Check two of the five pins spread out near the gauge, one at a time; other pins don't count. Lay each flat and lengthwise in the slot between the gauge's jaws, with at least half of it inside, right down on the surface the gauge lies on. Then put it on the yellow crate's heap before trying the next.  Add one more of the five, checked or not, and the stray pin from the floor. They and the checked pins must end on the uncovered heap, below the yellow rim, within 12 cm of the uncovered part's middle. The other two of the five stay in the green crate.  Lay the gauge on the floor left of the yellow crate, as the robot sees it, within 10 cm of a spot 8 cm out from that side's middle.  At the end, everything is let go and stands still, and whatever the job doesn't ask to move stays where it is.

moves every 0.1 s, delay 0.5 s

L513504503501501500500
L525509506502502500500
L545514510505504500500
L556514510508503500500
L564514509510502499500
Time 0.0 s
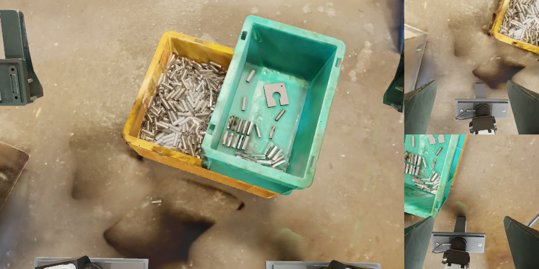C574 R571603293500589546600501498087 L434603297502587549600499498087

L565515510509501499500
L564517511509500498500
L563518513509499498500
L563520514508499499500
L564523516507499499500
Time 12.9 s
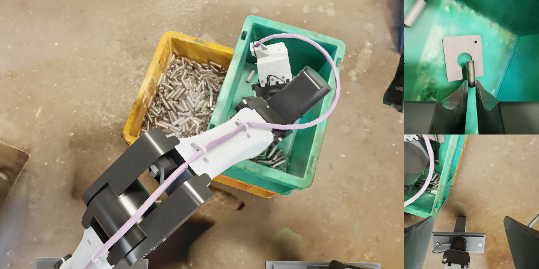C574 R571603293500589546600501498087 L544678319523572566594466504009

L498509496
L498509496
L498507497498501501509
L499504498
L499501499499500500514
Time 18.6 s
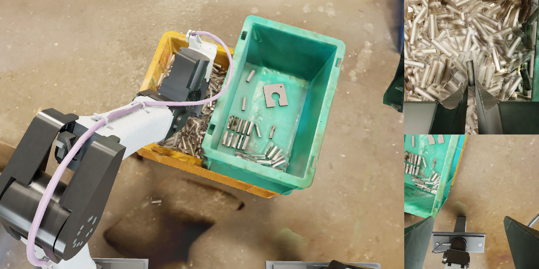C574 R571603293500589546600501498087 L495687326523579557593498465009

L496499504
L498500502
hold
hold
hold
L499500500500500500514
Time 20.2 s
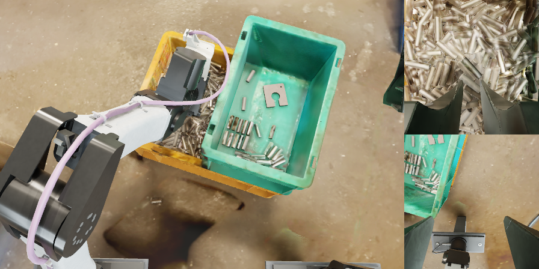C574 R571603293500589546600501498087 L494687327523578558594499465021

L519396513508502495500
L524387511508503494500
L526388507507503493500
L535397498506504493500
L542403492505504493500
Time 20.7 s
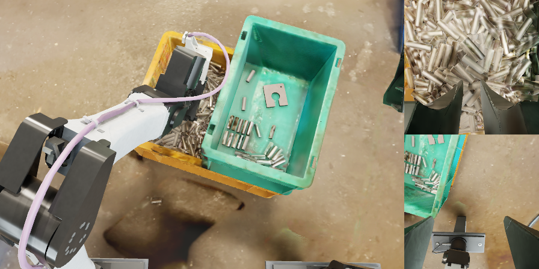C574 R571603293500589546600501498087 L491684322518585550594501465021

L552422485504504492500
L558438483505503492500
L561473477502501494500
L562499474500500496500
L558528473498499497500
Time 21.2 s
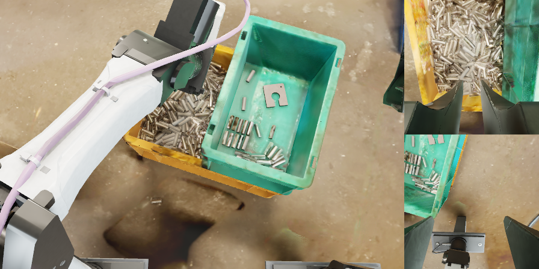C574 R571603293500589546600501498087 L496650322519586548592500462021

L555542476499499496500
L543556477499498497500
L533568476497498499500
L524565478497498500500
L519556481497498500500
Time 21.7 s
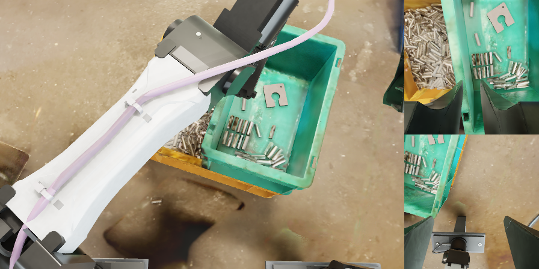C574 R571603293500589546600501498087 L519636313528583548589496455021

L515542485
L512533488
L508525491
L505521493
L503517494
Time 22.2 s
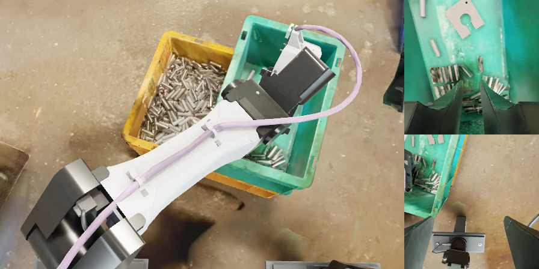C574 R571603293500589546600501498087 L535660305532582547588493453021

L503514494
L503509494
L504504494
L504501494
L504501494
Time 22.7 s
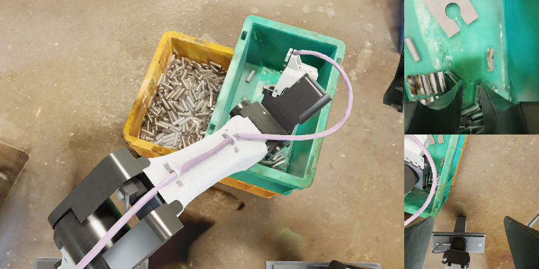C574 R571603293500589546600501498087 L538673303531583547589492454021

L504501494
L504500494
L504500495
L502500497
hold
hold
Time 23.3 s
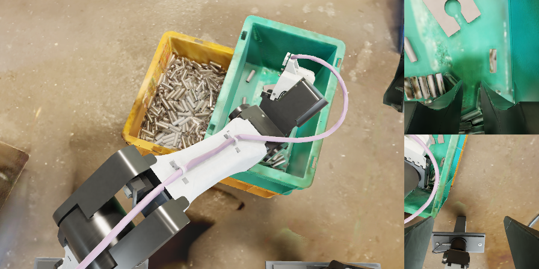C574 R571603293500589546600501498087 L537676303531583547589493454021

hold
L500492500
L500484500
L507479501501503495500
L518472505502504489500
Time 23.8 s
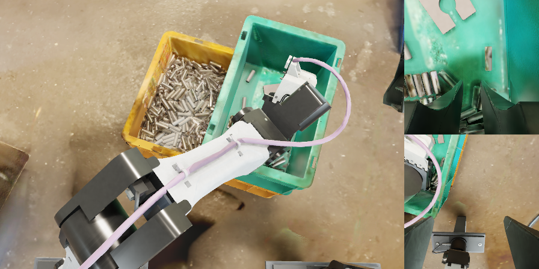C574 R571603293500589546600501498087 L538676302531583547589492455021

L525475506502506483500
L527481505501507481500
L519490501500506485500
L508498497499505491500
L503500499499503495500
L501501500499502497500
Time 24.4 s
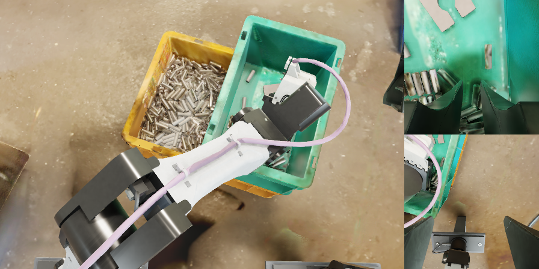C574 R571603293500589546600501498087 L540676301533582546588490454021

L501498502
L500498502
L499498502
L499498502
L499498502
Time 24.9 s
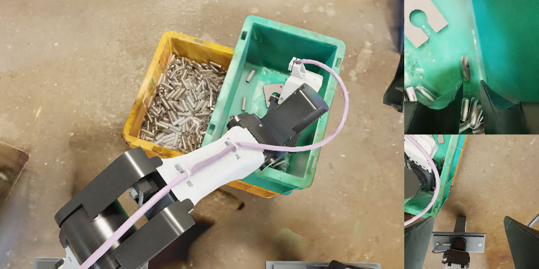C574 R571603293500589546600501498087 L546676301546576545584479449021

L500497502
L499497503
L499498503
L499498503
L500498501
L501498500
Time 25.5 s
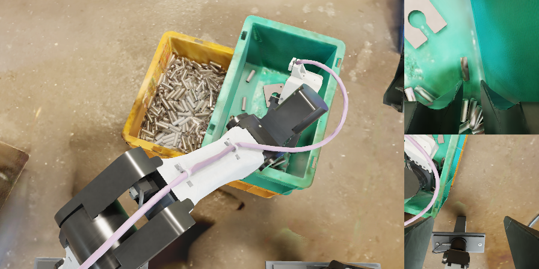C574 R571603293500589546600501498087 L546676301547576545583478449021

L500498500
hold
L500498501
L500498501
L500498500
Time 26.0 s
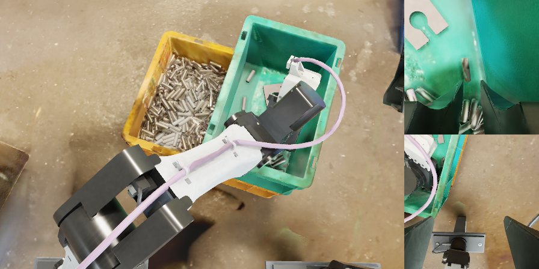C574 R571603293500589546600501498087 L546676302548576544583477449021

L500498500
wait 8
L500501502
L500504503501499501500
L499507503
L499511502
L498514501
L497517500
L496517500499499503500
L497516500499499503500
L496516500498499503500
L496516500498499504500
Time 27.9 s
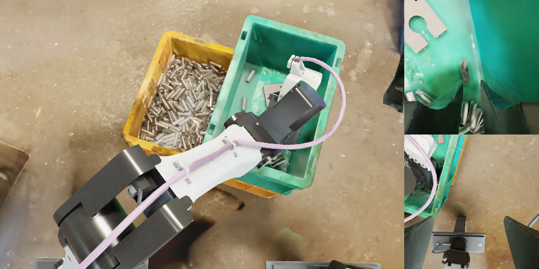C574 R571603293500589546600501498087 L547676302549575545582476449021

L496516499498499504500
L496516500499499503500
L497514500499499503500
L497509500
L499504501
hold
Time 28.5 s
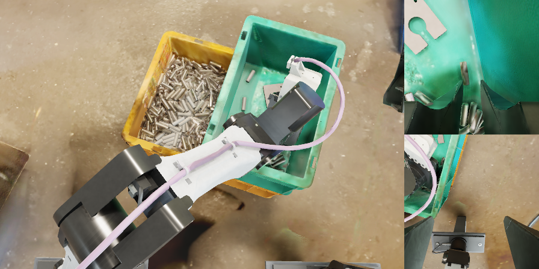C574 R571603293500589546600501498087 L547676302550574545582476449021

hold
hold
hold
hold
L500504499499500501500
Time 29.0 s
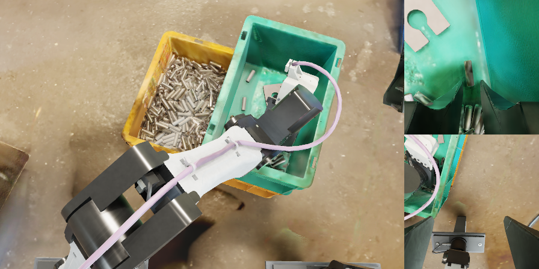C574 R571603293500589546600501498087 L546680302547576545583478449021

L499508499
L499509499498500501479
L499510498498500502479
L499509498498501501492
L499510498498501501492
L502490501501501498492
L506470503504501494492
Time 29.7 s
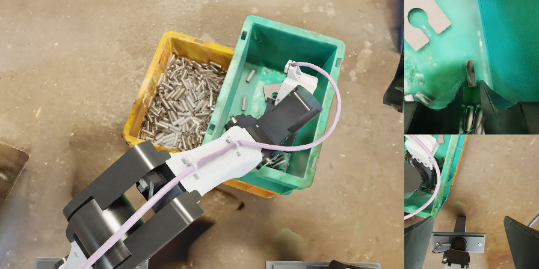C574 R571603293500589546600501498087 L545681302546577545584478450015

L507464504505501493492
L507458505505501492492
L508455507504499493492
L509456508503498495492
L506462515501491495492
L504465521501484493492
L500471525501478492492
L496478527500475493492
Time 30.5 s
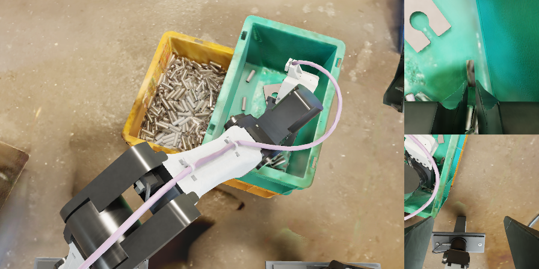C574 R571603293500589546600501498087 L546679302547576545584478450009

L497482529500473493492
L498487531500472492492
L498494530501471493492
L498498529501470493492
L500502522502477494492
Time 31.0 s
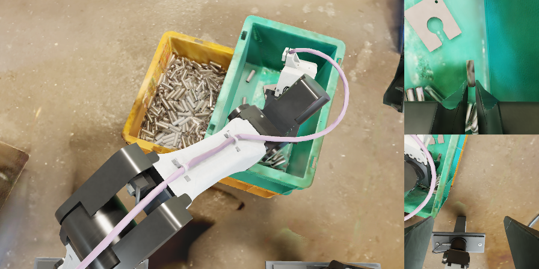C574 R571603293500589546600501498087 L544674306540577549589478461009

L502504517503485494492
L502504511503491495492
L502504508502494496492
L500503505501496498492
L499502503500497499492
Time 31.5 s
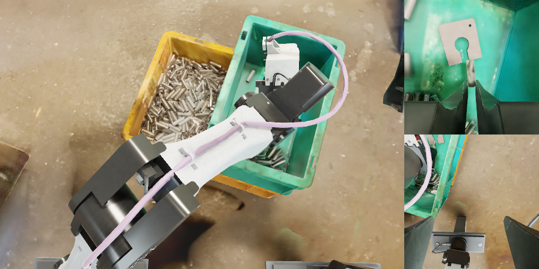C574 R571603293500589546600501498087 L543674314526577559596474491009

L499500503
L499498503
L499498503
L499498503
L499498503
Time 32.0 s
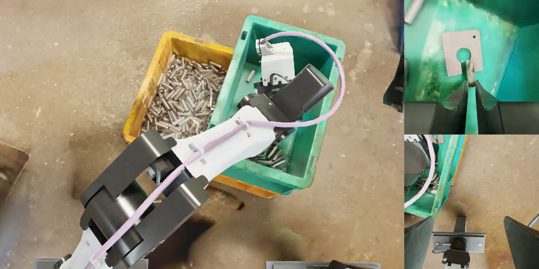C574 R571603293500589546600501498087 L543677317523575562596471499009

L500499502
hold
hold
hold
L500501500501500499492
L499503499501499498492
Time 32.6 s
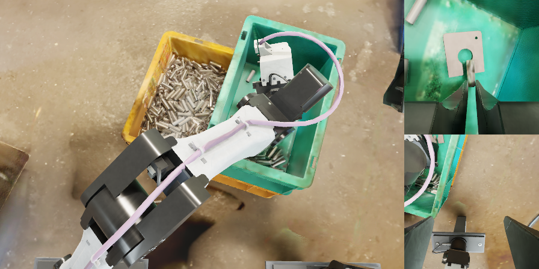C574 R571603293500589546600501498087 L543677317522575563596471501009

L497508497
L495511495
L496508496
L497506497
L496507496
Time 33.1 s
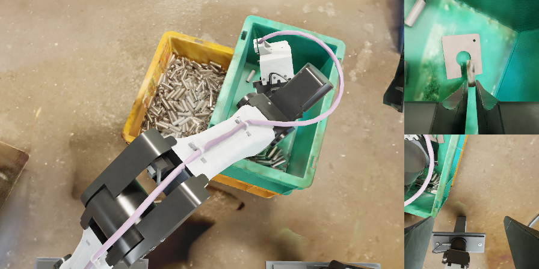C574 R571603293500589546600501498087 L544676318523573564595469501009

L496506496
L496508496
L497510496
L497510497
L498509498
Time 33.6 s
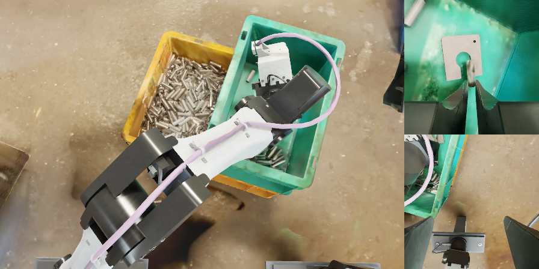C574 R571603293500589546600501498087 L544677318524573565595467502009

L497508497499500501507
L498506497
L498505497
L498505498
L498505498
L498504498499500501509
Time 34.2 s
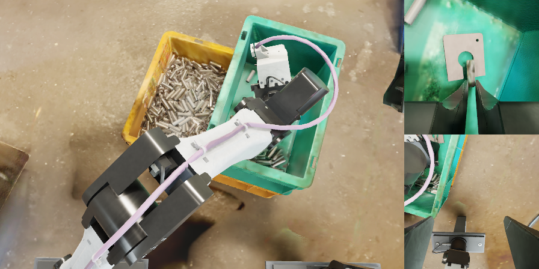C574 R571603293500589546600501498087 L543679318523573564595468502009

L499503498
L499501499499500500514
hold
hold
L500501499499500500494
L500501499500500500494
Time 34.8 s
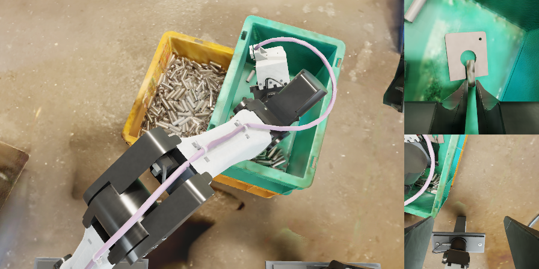C574 R571603293500589546600501498087 L543680318523573564595468502009

hold
hold
hold
hold
hold
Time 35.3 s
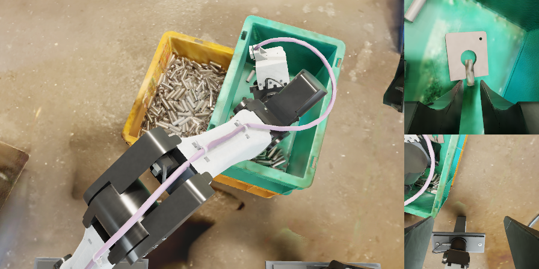C574 R571603293500589546600501498087 L543680318523573564595468503019

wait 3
L500498501
L501497503502500499500
L500502502501500500500
L498507501500500501500
L498509500499500502483
L497511499499500503483
L497511499499500503492
L497511499499500503492
L500491500500500499492
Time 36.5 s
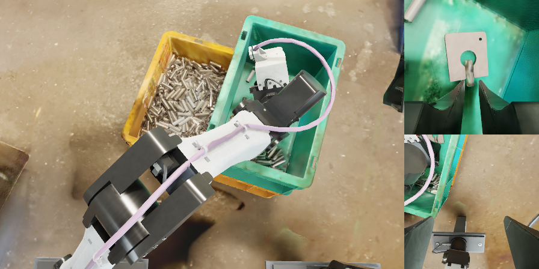C574 R571603293500589546600501498087 L543681318524573565594467502017

L503471502502500496492
L504465502503500495492
L505459503505501494492
L508451506504501495492
L508445507503501496492
L500427509502502497492
L494407512504503497492
L483392515505505496492
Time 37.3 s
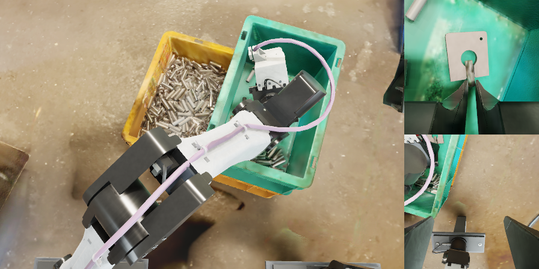C574 R571603293500589546600501498087 L543680317523573564595468503009

L477386517506508496492
L468394516506510498492
L462403515505511499492
L458423514505512501492
L456437514506513501492
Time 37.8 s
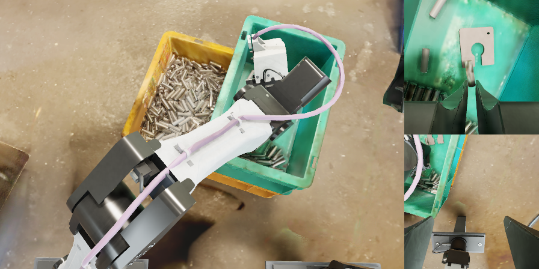C574 R571603293500589546600501498087 L537669316517579559597476505009

L456461512507514502492
L455479511507514503492
L455508506505514505492
L456532503504514508492
L463548500503514509492
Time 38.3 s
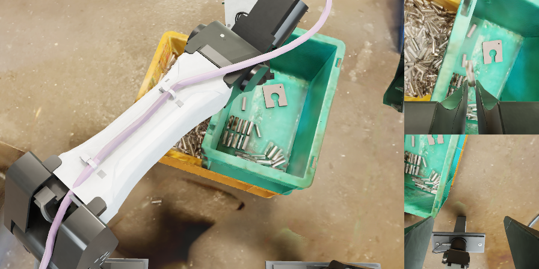C574 R571603293500589546600501498087 L519642323516581557598480500009

L468553498503514509492
L473550499504513507492
L476550500504512507492
L481546499502510506492
L485546498500509506492
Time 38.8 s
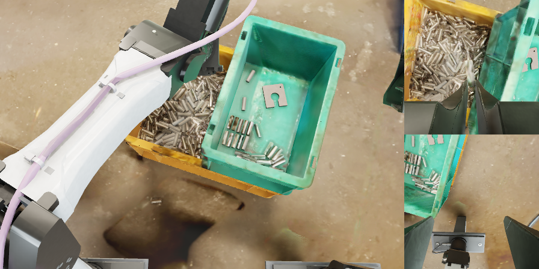C574 R571603293500589546600501498087 L500649329517579559599487489009

L491539498499507505492
L494531499500506503492
L498521501501505501492
L500517501500504501492
L501513501500503500492
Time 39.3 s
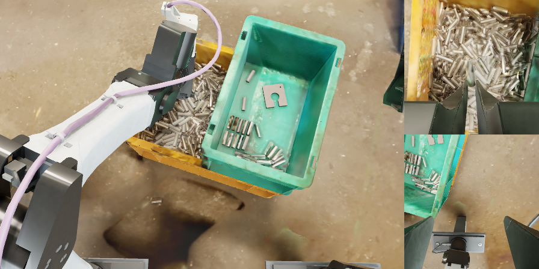C574 R571603293500589546600501498087 L488672330516577561598496479009

L502510501500503500492
L502505501
L502501501
L503498502501503499492
L503497502501503499492
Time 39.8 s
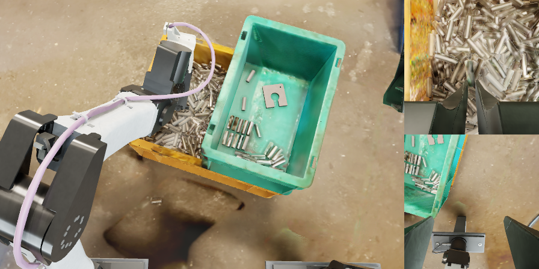C574 R571603293500589546600501498087 L485685329515578561597500476009

L503497502
L503497502
L502497502
L502498502
L501498502
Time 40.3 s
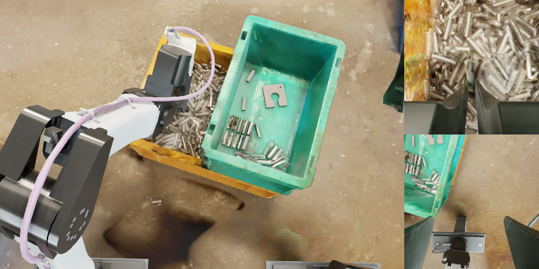C574 R571603293500589546600501498087 L485688329515578560597500476009

L501498501
L500498501
L500498501
L500498501
L500498501
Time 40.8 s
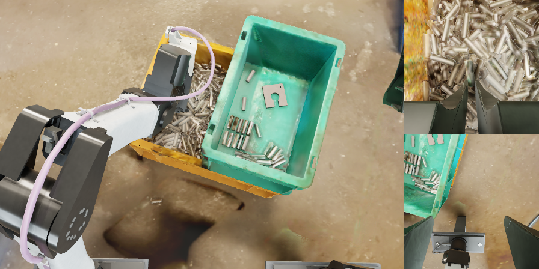C574 R571603293500589546600501498087 L486687329517578560596500473009

L500498501
hold
L500498501
L500498501
L500498501
L501498501
L501498501
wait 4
L501499501500500500514
L501499501500500500514
L501498501500500500511
L501498501
hold
L501498501
L501488502
L501478502
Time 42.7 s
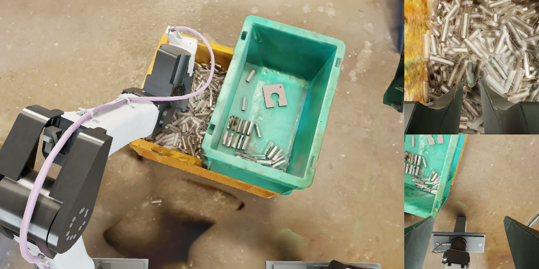C574 R571603293500589546600501498087 L486687329517578560596500473021

L503460503
L506444506505499498500
L516427507508499497500
L524418505510498496500
L531415502511497497500
L535414499512496498500
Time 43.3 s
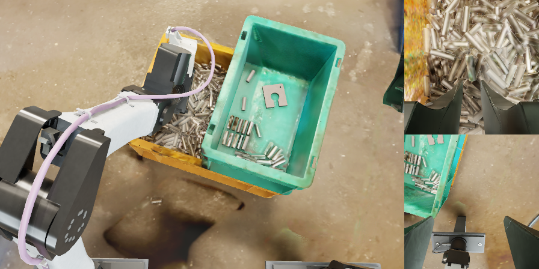C574 R571603293500589546600501498087 L485686327515581557596500473022

L539418496512495498500
L541422495512493498500
L547438492512492498500
L552452491512492498500
L552481489511492499500
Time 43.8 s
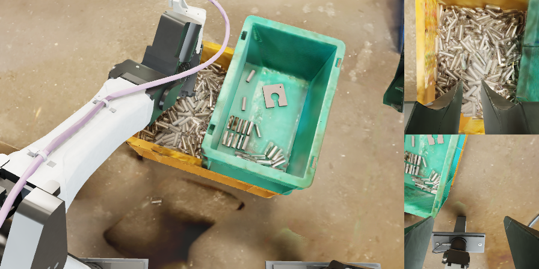C574 R571603293500589546600501498087 L492658327517577561596500473022

L551508490509491501500
L542541493507490504500
L535557496507490506500
L515573500506487509500
L497589501503485514500
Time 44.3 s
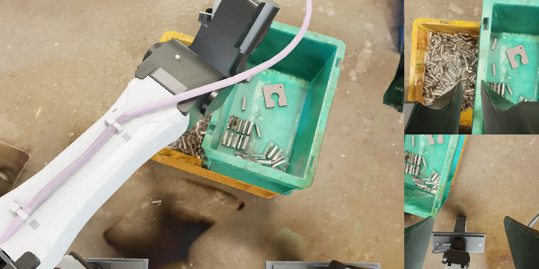C574 R571603293500589546600501498087 L512630323519566572597500474022

L484590504500483516500
L478581504499484515500
L480562503500486511500
L483550502500489508500
L486542500500492506500
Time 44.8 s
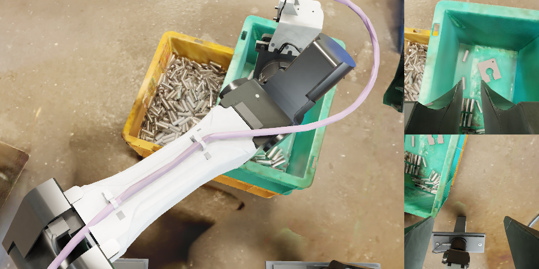C574 R571603293500589546600501498087 L531641321514557581598502482022

L488538498500495505500
L489535496500496505500
L489534494499497506500
L489530494498497506500
L489525494498498506500
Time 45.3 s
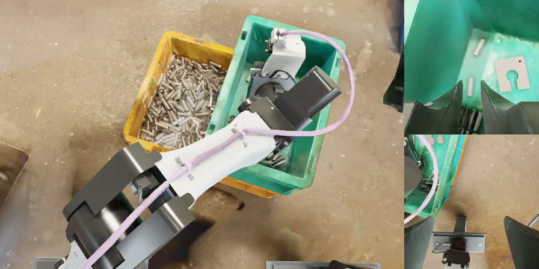C574 R571603293500589546600501498087 L527665323495558581599514496022

L490521494499498505500
L490520494499498505500
L490520494499498505500
L490519494499498505500
L491517495499498505500
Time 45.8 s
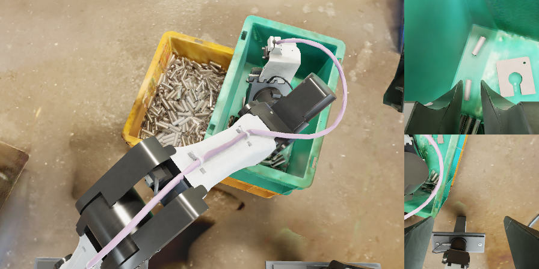C574 R571603293500589546600501498087 L527670324494557582599514498022

L494511497499499503500
L498504499
hold
hold
hold
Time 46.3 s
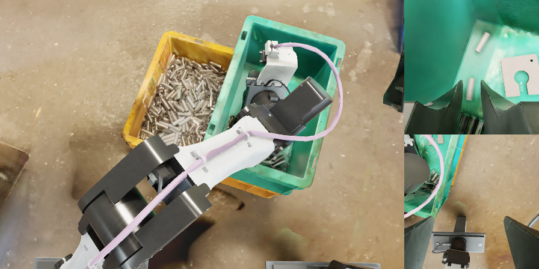C574 R571603293500589546600501498087 L525673323491558581599517499022

L500503499500500499500
L500506498500501498500
L500509497
L499510497
L501509498
L501510498
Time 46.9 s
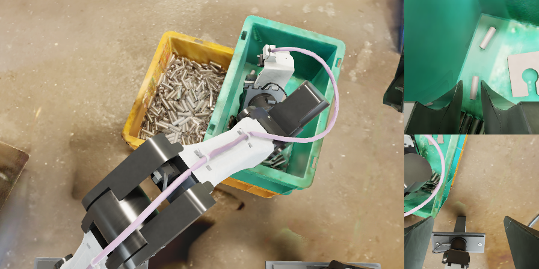C574 R571603293500589546600501498087 L524675323489558581598518500022

L500509498
L501506498
L501503498
L501503498
L501503499
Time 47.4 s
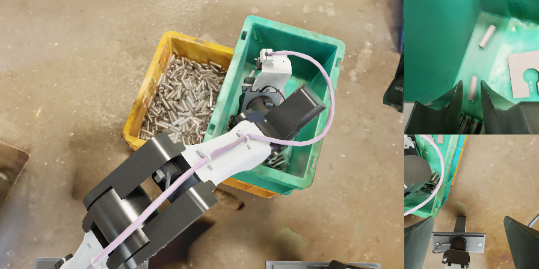C574 R571603293500589546600501498087 L524678323490557582599517500022

L501502499
L501502499
L501502498
L501502499
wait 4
L499504499
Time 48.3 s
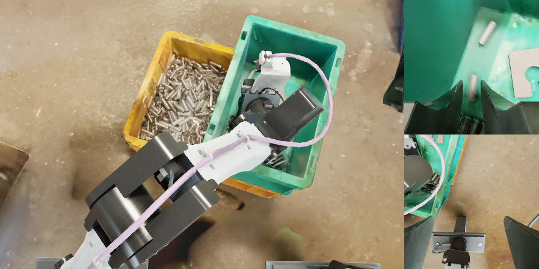C574 R571603293500589546600501498087 L524679322490558581599517500022

L498508499499500502500
L497510498498500503479
L497510498498500503479
L498510498498500502492
L498510498498500502491
L501491501501500499491
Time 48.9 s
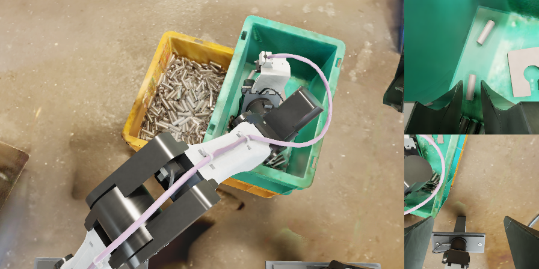C574 R571603293500589546600501498087 L524680322491558581599516499022

L505472503504500495491
L506466504504500494491
L506460505505500493491
L507452505505500494491
L508446506504500496491
L510431502503503495491
L515413500505506492491
L514396498506509488491
L513388497505511486491
